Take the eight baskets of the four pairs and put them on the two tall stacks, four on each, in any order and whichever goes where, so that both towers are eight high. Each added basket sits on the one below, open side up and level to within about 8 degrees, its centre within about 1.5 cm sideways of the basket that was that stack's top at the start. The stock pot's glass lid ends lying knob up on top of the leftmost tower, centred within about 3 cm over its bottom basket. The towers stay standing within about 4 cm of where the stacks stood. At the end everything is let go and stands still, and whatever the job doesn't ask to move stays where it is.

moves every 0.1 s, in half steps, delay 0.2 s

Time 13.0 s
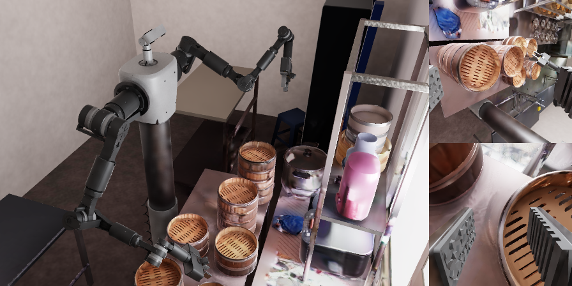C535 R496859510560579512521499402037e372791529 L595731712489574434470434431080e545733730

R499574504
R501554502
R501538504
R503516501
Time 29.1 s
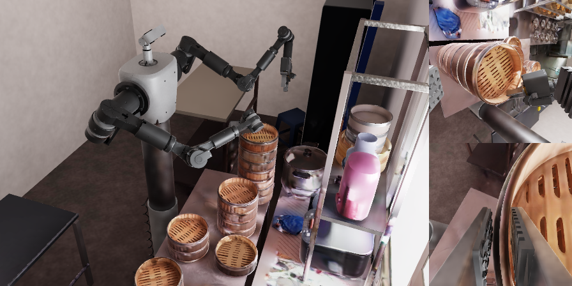C535 R535782677492579561599501511013e477748580 L595731712489574434470434431080e545733730

R500476500500500500517
R500454500
R504446486499502498500
R503446471499504498500e513476464
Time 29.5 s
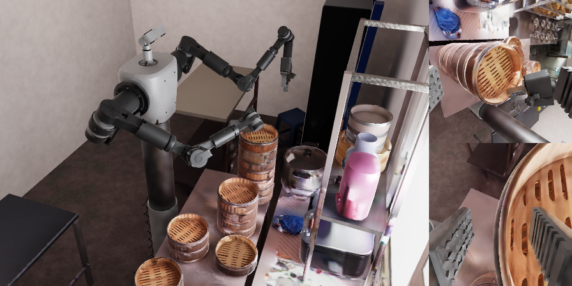C535 R535779676492579561599501511040e477747579 L595731712489574434470434431080e545733730

R504474428500514500500e496506423
R507504387499526498500
R510530373500534500500
R512546371500536500500
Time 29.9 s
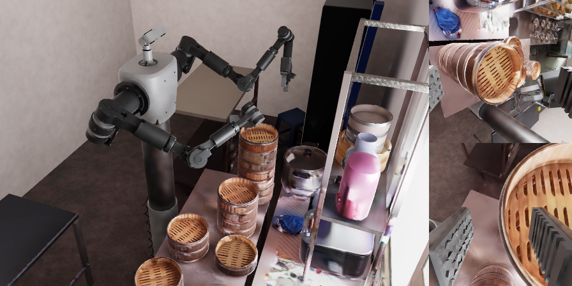C535 R535770663500579562600500501040e476747567 L595731712489574434470434431080e545733730

R512556373498542501500
R514562376498546501500
R512564379500548500500
R512568379500550500500e420562437
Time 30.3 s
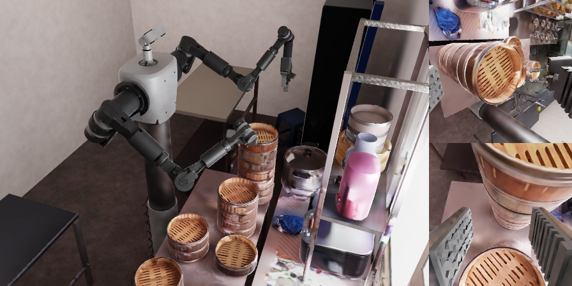C535 R539779638519579559595500470040e465759546 L595731712489574434470434431080e545733730

R510570380499552503500e419560450
R508568385501554502500
R508568385500554500500
R505570384499554503500
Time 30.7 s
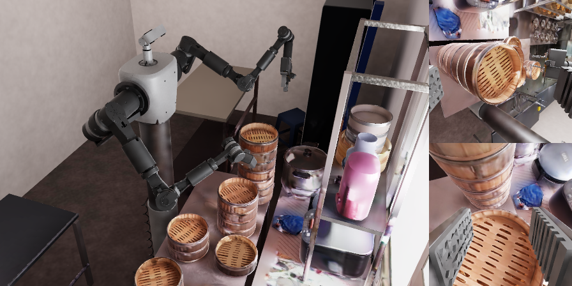C535 R543791616538579548579500438040e451769535 L595731712489574434470434431080e545733730

R500568386501556502500
R498568386500556500500
R489574390499554503500
R481574392501554502500
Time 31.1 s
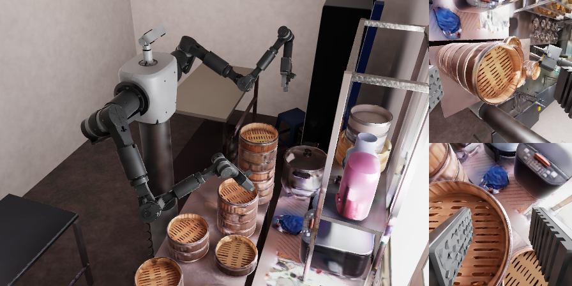C535 R545806587557579525540500409040e434778528 L595731712489574434470434431080e545733730

R470574396500552500500
R458578400501552502500
R450580407501550502500
R445582411501546502500
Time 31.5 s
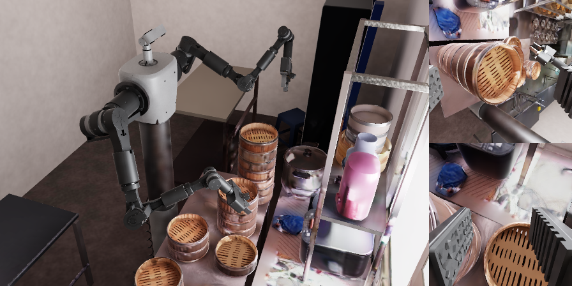C535 R541819567562579503505500400040e421785528 L595731712489574434470434431080e545733730

R440582413501542502500
R438580414501540502500
R437580416501534502500
R438580420501530502500
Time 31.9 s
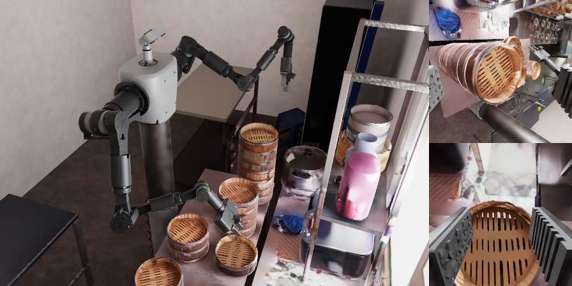C535 R531835546559578481470500405040e407791532 L595731712489574434470434431080e545733730

R453560438499522503500
R466542459499514503500
R483522481501506502500
R492508494e495496491
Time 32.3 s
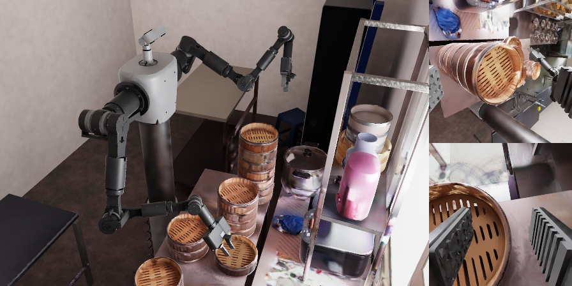C535 R520849531554579469451500413040e396794534 L595731712489574434470434431080e545733730

hold
hold
hold
hold
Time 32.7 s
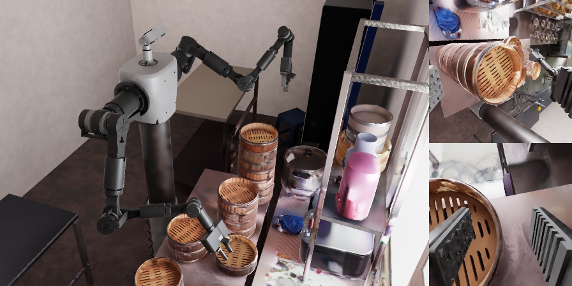C535 R518851529552579469450499413040e395794533 L595731712489574434470434431080e545733730

R503522501500500500495
R506544504501500497495
R504568505
R502586506
R499582504
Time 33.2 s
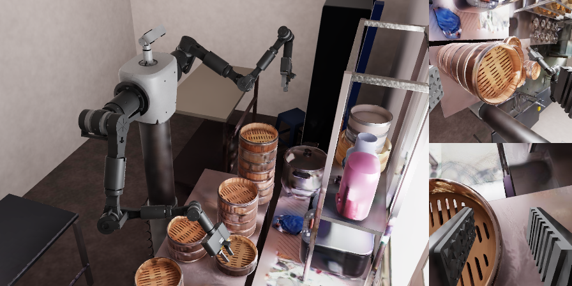C535 R520859528554578469451500413037e395795535 L595731712489574434470434431080e545733730

R498574505
R497554503
R499538503
R500518500
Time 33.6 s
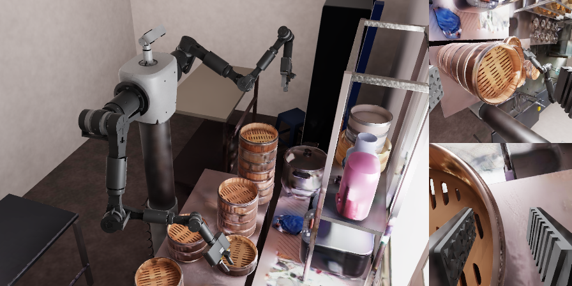C535 R519874529553579469450500413037e397796540 L595731712489574434470434431080e545733730

R498504501
hold
hold
hold
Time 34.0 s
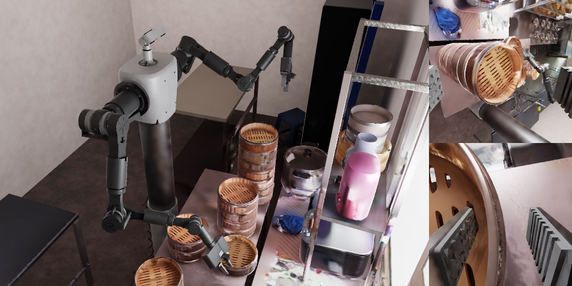C535 R519877529553579469450500413037e397797541 L595731712489574434470434431080e545733730

hold
R500500500500502500464
R500500500500502500464
R501500502500500500482
R500502500500500500490
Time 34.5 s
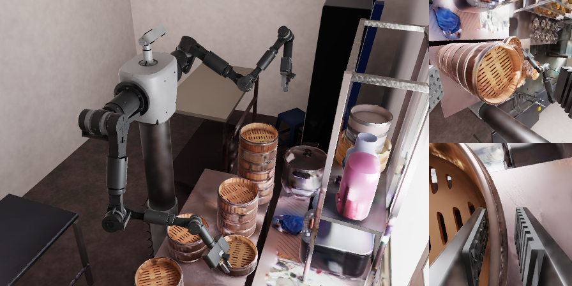C535 R519876529553579469450500414011e397797541 L595731712489574434470434431080e545733730

R500500500500500500490
R500500500500500500490
R500482500
R499466498
